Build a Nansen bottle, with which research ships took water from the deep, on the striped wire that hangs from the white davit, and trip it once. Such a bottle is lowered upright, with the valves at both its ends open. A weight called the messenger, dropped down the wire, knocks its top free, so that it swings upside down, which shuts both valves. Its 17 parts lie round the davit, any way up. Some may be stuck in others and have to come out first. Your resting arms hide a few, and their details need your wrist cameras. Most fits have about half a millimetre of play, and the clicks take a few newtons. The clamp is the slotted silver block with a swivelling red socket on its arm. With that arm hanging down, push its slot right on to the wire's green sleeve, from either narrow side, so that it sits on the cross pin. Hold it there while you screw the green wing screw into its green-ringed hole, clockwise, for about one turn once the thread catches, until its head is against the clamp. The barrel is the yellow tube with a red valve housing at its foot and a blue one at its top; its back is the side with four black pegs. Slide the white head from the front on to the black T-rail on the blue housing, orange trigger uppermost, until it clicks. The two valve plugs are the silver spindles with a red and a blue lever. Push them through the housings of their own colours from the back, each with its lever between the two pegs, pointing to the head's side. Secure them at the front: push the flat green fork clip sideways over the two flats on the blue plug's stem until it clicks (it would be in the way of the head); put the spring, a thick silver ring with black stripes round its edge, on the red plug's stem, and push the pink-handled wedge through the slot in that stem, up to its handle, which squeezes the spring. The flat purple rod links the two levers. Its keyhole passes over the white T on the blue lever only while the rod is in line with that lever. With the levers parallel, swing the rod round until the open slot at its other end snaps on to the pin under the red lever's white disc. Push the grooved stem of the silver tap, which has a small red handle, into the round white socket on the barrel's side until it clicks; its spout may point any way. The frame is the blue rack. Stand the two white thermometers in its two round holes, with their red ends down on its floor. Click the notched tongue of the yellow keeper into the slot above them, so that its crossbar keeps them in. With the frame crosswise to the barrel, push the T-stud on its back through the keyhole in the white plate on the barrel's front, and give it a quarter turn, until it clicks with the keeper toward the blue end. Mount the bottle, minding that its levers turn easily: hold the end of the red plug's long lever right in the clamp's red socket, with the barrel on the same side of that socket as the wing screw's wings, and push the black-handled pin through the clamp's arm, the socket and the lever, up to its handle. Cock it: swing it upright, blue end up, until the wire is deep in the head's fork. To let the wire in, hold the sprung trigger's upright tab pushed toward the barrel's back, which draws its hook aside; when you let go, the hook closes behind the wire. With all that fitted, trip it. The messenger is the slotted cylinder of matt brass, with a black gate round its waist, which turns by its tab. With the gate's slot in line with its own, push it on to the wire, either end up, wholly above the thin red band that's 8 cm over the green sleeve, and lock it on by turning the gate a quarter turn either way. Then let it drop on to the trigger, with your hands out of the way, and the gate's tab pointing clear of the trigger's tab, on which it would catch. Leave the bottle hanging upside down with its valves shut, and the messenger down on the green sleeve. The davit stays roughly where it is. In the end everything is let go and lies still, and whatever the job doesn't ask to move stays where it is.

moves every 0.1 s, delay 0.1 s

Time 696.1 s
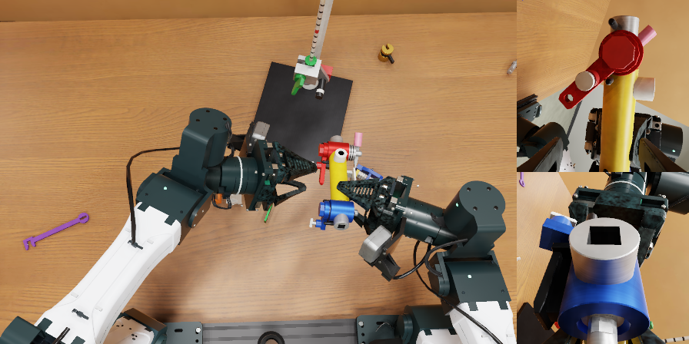C571 R531663298407510537504407536028 L523667305595531506527410535049

R497501497 L500491498
R498501497 L500491498
R498501498 L500492498
R498501498 L500491498
R498501498 L500491498
R498501498 L500492498
R498501498 L500492498
R498501498 L500492498
R498500498 L500492498
R499500499 L500492498
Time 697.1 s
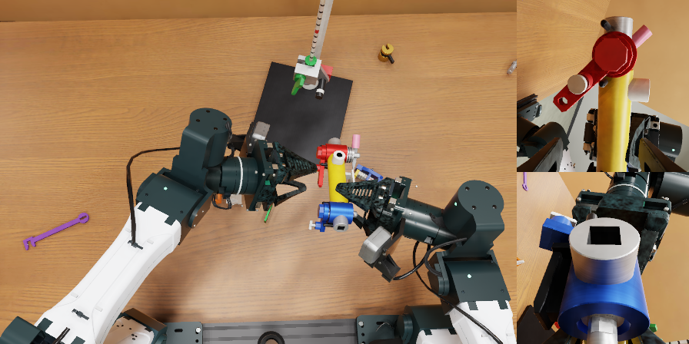C571 R531663297407510535504407536028 L523667305595531506527410535049

L500492498
L500495499
L500497500
L500497501
L500498501
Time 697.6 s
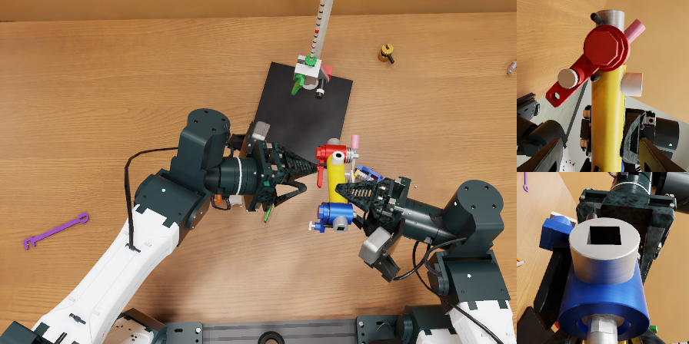C571 R531663297407510535504407536028 L522665305595529506526410534049

L500498501
L500498501
L502498501
L504498501
L508499501
L510501502
L509503504499499501500
L508506506498498501500
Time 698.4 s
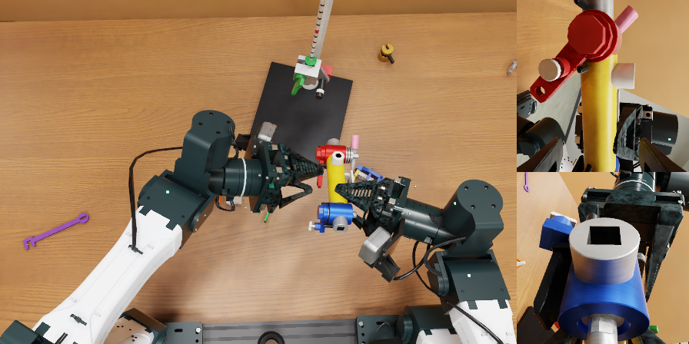C571 R531663297407510535504407536028 L525664303596527504525409532049

L509506508498497501500
L509506507498497502500
L507507507497497502500
L506506508498496502500
L506505509499496502500
